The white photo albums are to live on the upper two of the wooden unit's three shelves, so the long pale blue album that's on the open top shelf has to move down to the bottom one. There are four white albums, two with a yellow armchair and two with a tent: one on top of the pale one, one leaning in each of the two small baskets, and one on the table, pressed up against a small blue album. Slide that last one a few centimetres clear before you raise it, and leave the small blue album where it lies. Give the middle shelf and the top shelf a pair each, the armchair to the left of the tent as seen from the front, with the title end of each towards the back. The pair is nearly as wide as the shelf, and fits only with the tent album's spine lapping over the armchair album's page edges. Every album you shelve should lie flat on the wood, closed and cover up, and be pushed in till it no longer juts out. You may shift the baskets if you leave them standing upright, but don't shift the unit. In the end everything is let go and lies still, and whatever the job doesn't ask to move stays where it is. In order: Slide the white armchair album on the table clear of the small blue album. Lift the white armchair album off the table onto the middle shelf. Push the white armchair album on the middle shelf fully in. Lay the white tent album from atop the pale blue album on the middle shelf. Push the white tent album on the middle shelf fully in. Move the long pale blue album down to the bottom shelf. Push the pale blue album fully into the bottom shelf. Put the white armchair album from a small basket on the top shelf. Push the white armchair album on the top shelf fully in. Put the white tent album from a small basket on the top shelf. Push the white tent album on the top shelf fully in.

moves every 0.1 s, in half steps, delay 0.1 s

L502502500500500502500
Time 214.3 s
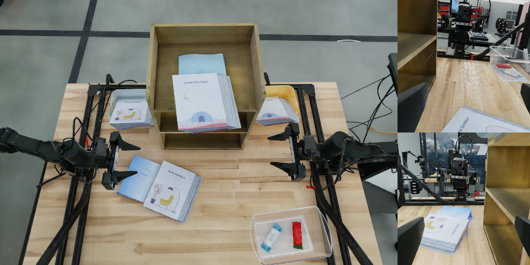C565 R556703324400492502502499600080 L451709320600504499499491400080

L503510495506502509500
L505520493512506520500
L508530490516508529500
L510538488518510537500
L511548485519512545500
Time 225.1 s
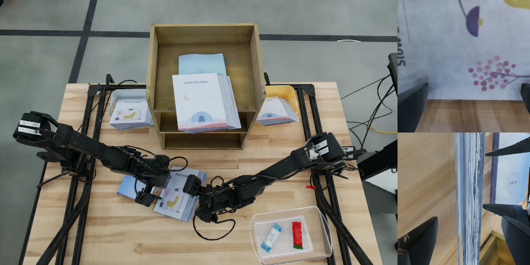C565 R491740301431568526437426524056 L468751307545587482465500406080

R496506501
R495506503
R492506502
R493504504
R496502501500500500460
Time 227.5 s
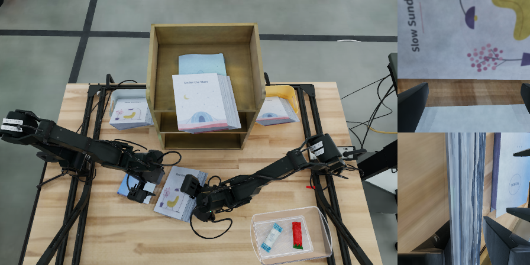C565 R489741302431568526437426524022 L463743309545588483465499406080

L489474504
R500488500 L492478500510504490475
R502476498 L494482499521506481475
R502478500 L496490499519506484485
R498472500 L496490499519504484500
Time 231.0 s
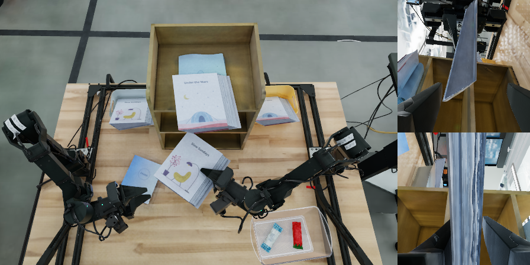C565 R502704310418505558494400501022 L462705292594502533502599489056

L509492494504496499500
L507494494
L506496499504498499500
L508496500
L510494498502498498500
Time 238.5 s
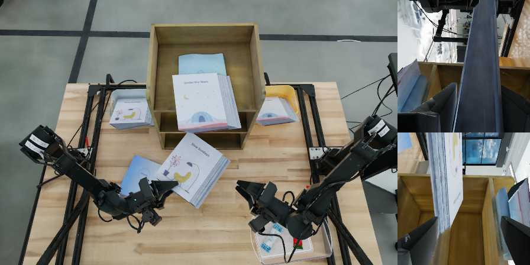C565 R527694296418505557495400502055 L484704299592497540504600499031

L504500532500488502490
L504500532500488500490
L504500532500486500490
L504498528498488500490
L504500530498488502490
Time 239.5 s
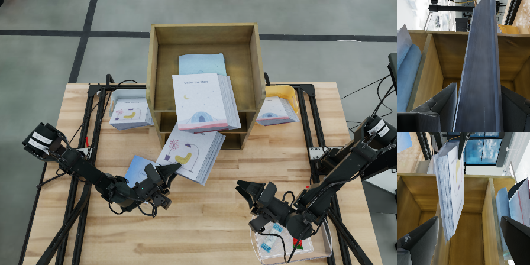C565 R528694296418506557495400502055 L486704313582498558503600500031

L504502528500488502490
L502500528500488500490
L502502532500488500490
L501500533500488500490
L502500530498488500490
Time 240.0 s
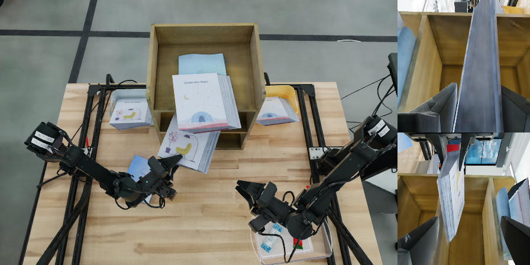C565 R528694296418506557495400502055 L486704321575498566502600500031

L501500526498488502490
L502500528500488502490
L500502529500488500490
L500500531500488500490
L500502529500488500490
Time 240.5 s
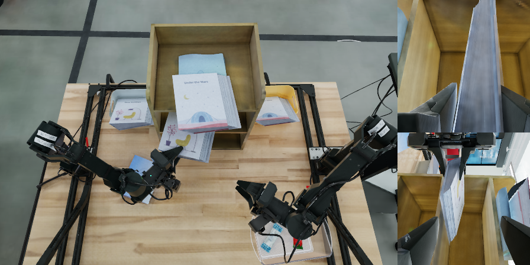C565 R528694296418506557495400502055 L486704328568499573501600500031

L501504526500490502490
L500502520500492500490
L500502518500494500490
L499502516500494502490
L500502518498492500490
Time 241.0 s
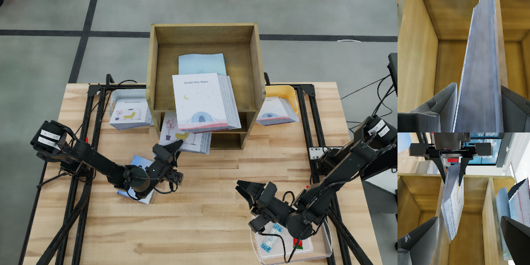C565 R528694296418506557495400502055 L486704334563499578501600500031

L500502518498494500490
L499502516500494500490
L498500513
L498502513500494500490
L500502508
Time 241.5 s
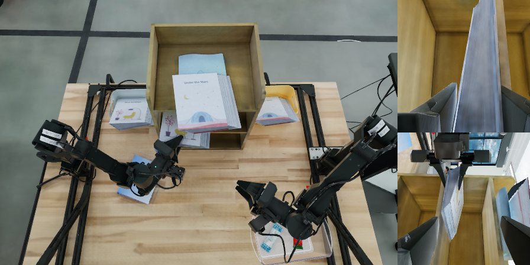C565 R528694296418506557495400502055 L486705338559500581500600500031

L500500508
L500500508500496500490
L498502511
L500500510500496500490
L500502510
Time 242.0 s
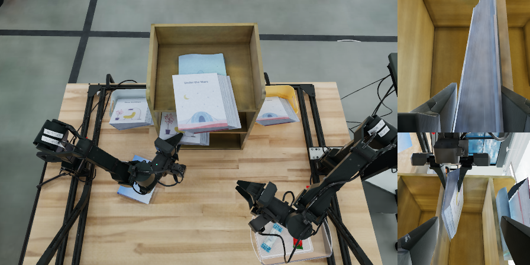C565 R528694296418506557495400502055 L486705340556500583500600500031

L498500511498496500490
L498502511500496500490
L498502511500496500490
L500500508500496500490
L500502510
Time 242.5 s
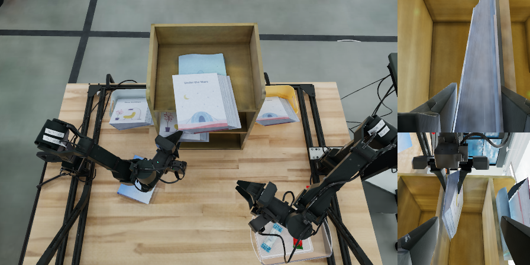C565 R528694296418506557495400502055 L486706342554500584499600500031

L499500506
hold
hold
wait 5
L496510499500498502490
L489520498
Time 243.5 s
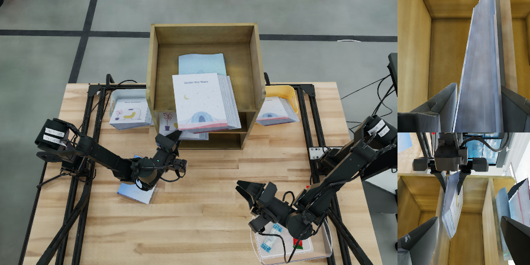C565 R528694296418506557495400502055 L485706344552501585499600500031

L492524500
L496522501
L500514500
L500506500
L500504500498500502525
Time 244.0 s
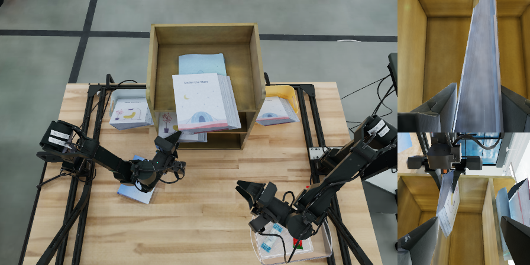C565 R528694296418506557495400502055 L484709343552501585499600500031

L498504500498500500525
L500502490500502500523
L500502478500504500505
L500502469500506500500
L500502478
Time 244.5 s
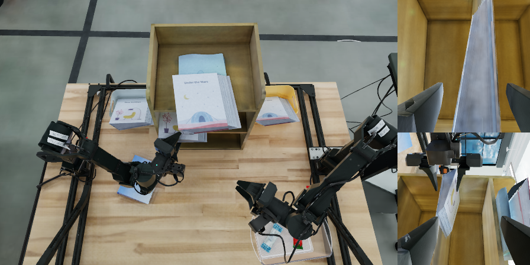C565 R528694296418506557495400502055 L484710340554501584499600499054

L500500478500504500500
L499502476500506502500
L500502471500506500500
L500502478
L502486491
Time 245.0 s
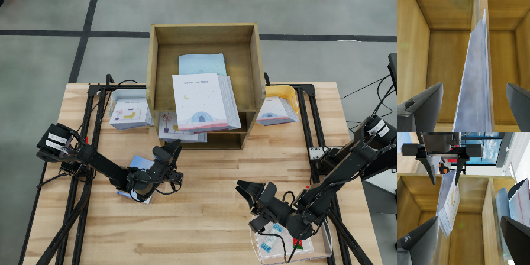C565 R528694296418506557495400502055 L484710334558501582500600499054

L506470501
L509460502
L507462503
L503476516
L501492524
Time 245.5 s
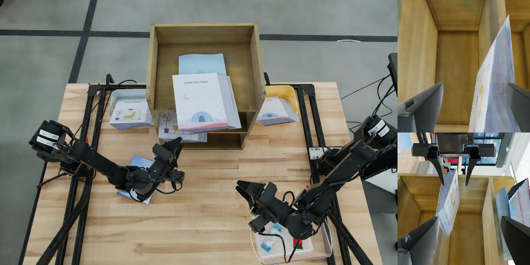C565 R528694296418506557495400502055 L485702334557501582500600499054

L499502527
L499502523
L498500521
L498500521
L500500518
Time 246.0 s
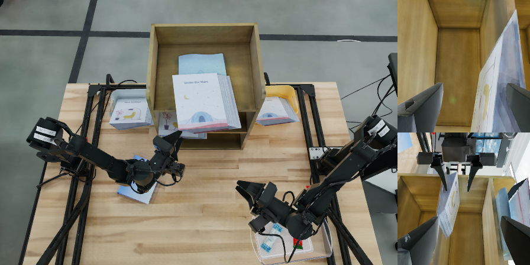C565 R528694296418506557495400502055 L485702340557501582500600499054

L499502516
L501500514
L499504515
L498504513
L498500511
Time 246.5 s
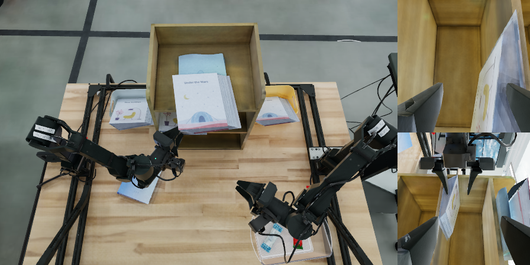C565 R528694296418506557495400502055 L485702343557501582500600499054

L498500511502500500500
L500500508
L500502508
L500502510
L500502512
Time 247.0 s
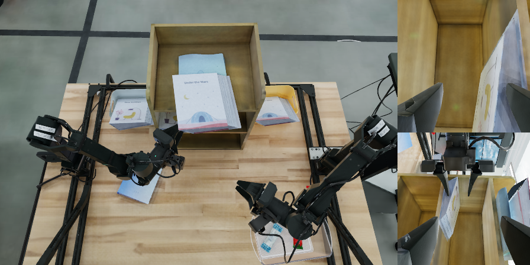C565 R528694296418506557495400502055 L485702345557500582500600500054

L498502513
L498502511
L500502510
L500502510
L498500511
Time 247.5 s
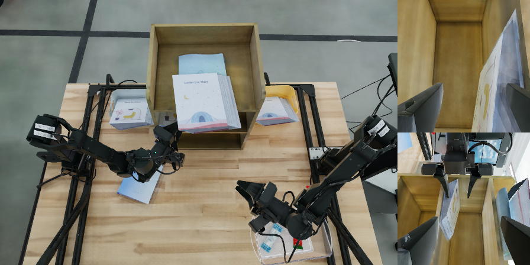C565 R528694296418506557495400502055 L485702348557500582500600500054

L499502506
hold
hold
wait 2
L500498488
L499498476
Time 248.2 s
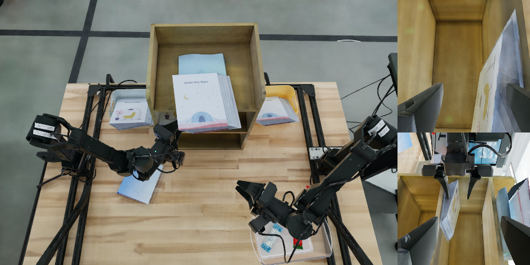C565 R528694296418506557495400502055 L485702349557500582500600500054

L500498480
L498498480
L498498478
L498498470498500500500
L498500482
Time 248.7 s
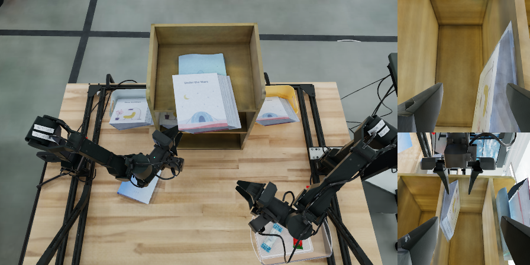C565 R528694296418506557495400502055 L485701343558500582500600500054

L489504488496500501500
L480508490494500499500
L475510487492502500500
L475512487492500502500
L476510484492500500500
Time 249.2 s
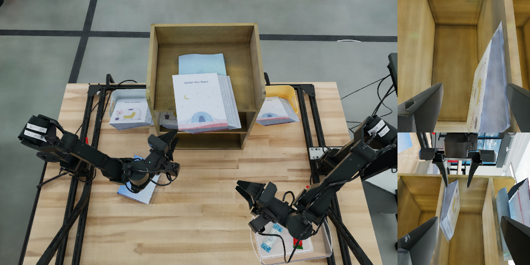C565 R528694296418506557495400502055 L481702339558504581500600495054

L484506491
L483508497496500499500
L477512499496500499500
L473514497494500499500
L471512500493500497500
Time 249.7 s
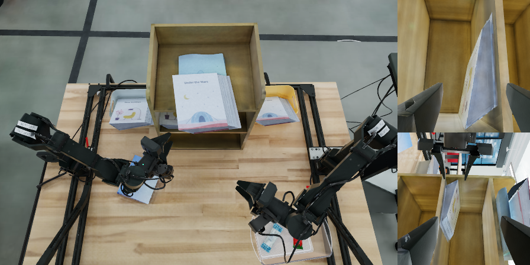C565 R528694296418506557495400502055 L476704337558507581501600491054

L473514499494500499500
L473514499494500499500
L473514499494500499500
L472516504495498497500
L475514505495498497500
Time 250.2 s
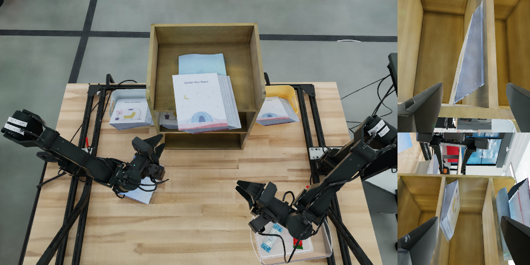C565 R528694296418506557495400502055 L469707337558511581502599485054

L475512505493500497500
L474512503493500497500
L480512502
L481512506496498499500
L478514511494496499500
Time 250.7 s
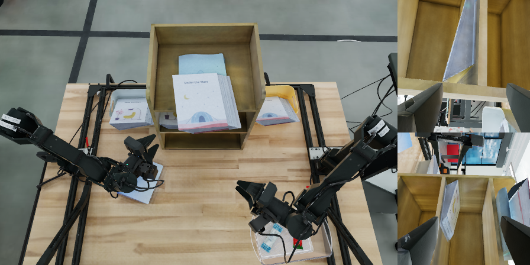C565 R528694296418506557495400502055 L463710338558513581505598481054

L474516513492496500500
L474516513492498500500
L476514513493498497500
L485510507
L486510509496496499500
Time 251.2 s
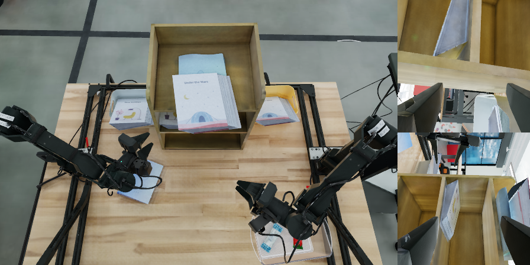C565 R528694296418506557495400502055 L457713341556517581506597476054

L482514512492496500500
L477514517489494498500
L477516517492494500500
L478514515492494500500
L478512513492496500500
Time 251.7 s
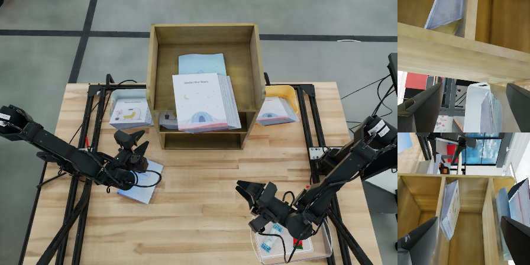C565 R528694296418506557495400502055 L452716344552522582508595470054

L478512515492494500500
L478514515492492500500
L478514513490492500500
L478512511489494498500
L480512510492494500500
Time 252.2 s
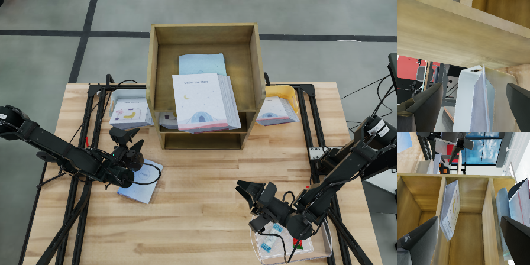C565 R528694296418506557495400502055 L447720348548528583511592463054

L484510509494494499500
L484508509494494499500
L491506506
L491504506496498501500
L489506504496496501500
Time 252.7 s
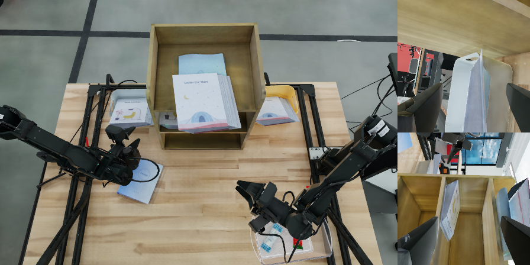C565 R528694296418506557495400502055 L443721350544532584513590459054

L487506505496496501500
L488506502496496501500
L491506504496496499500
L493506504
L493504504496498499500
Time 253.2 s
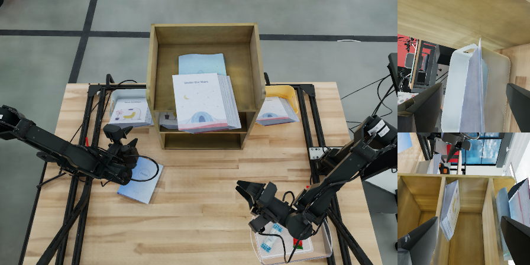C565 R528694296418506557495400502055 L440723351542535584515589456054

L491504504
L490504502496496501500
L491506504
L493504504496496499500
L491506504
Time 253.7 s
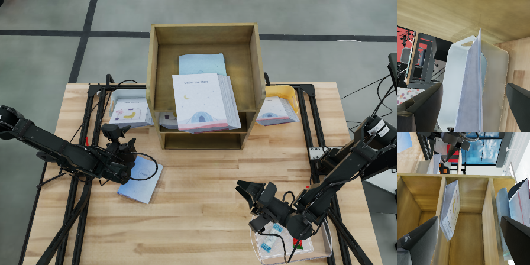C565 R528694296418506557495400502055 L438724352539537584516587454054

L491504504496498501500
L492504502496498499500
L492504502
L496502501
hold
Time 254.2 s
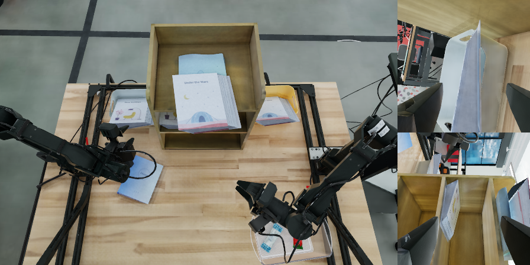C565 R528694296418506557495400502055 L436725352538539584517586452054

hold
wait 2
R487484509498504502500
R462446543501510504500
R436398585500520508500
R431368614502524512500
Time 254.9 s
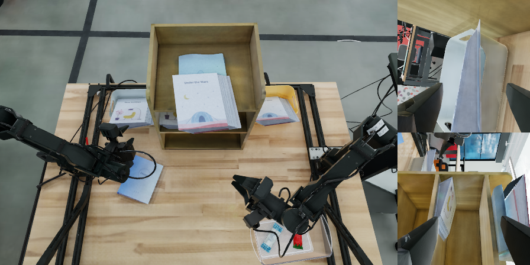C565 R522688302421504561497400502055 L436725352538539584517586452054

R447366619503522514500
R473406587506516509500
R492458538505508503500
R497492507
hold
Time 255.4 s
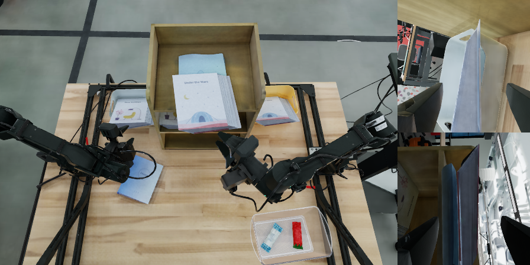C565 R513666321430497571504400499055 L436725352538539584517586452055

hold
hold
R488498513
R477496525500500502500
R470496531
R469496529
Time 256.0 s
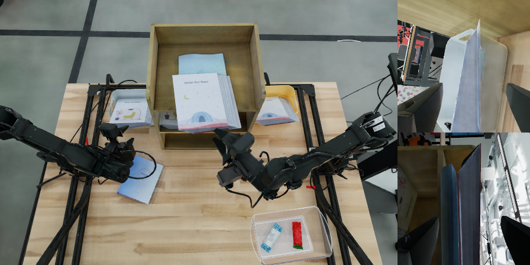C565 R510666324430497572504400500055 L436725352538539584517586452055

R471496530
R471498530
R475498526
R478498521
R482500514500498502500
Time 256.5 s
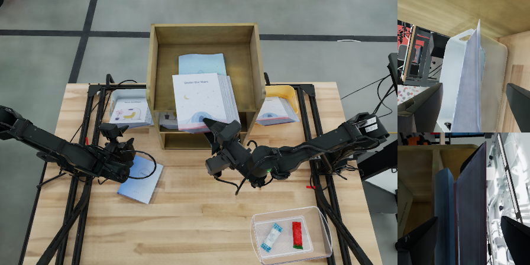C565 R503665331430497572504400500055 L436725352538539584517586452055

R486498513
R493500507500500500460
R498500500500500500460
R500500500500500500460
R500502500500500500475
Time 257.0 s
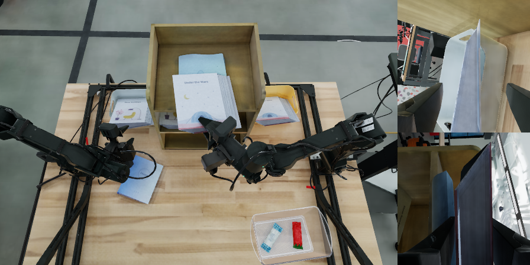C565 R501665334430497571505400500026 L436725352538539584517586452055

R500498502500500500475
R500500500500500500475
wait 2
R501484496
R502468491
R503460467502498502490
R506464448
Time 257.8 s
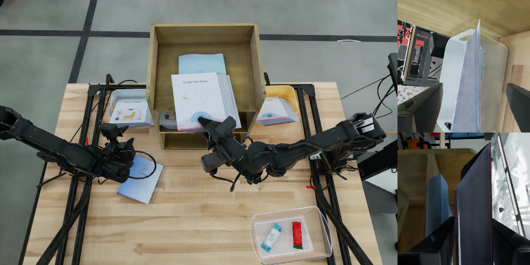C565 R500662332430497571505400500026 L436725352538539584517586452055

R506480431504496501490
R506490427504494499490
R504496440504494499490
R506498438504494497490
R505500434504496497490
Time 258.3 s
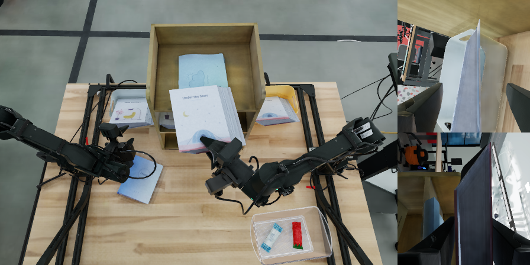C565 R502659315426494568504400496026 L436725352538539584517586452055

R504502432504494497490
R505506434502494498490
R506512431502494498490
R506510442502496498490
R505520444502496498490
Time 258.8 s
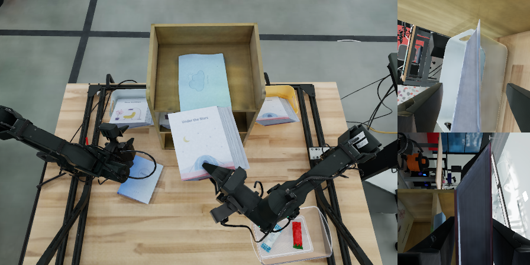C565 R503661298423494564502400494026 L436725352538539584517586452055

R503530442500494498490
R503526453
R501540475
R500558492496500503490
R501554496
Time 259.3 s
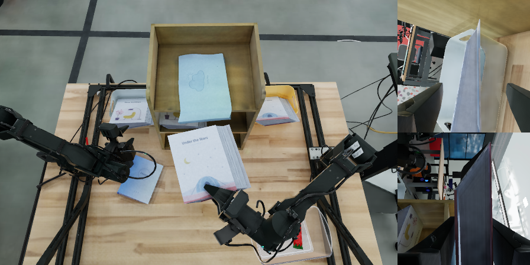C565 R504669288421495561502400494026 L436725352538539584517586452055

R502548512498502500490
R504544528496504503490
R502546532496504503490
R502524518
R501514516498502500490
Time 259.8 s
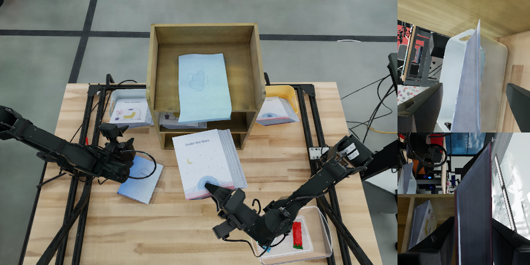C565 R504682293423495563503400496026 L436725352538539584517586452055

R502510522
R503512526500504502490
R502510520
R501508516500502500490
R501506514
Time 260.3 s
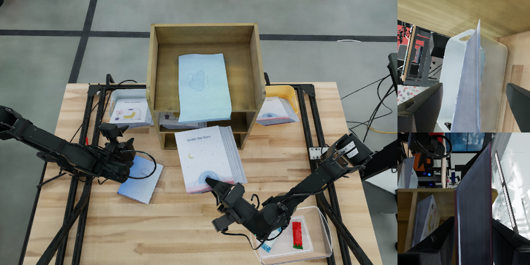C565 R505685297424495565503400496026 L436725352538539584517586452055

R502506510
R502502508498502500490
R502502510
R502502510
R502502508
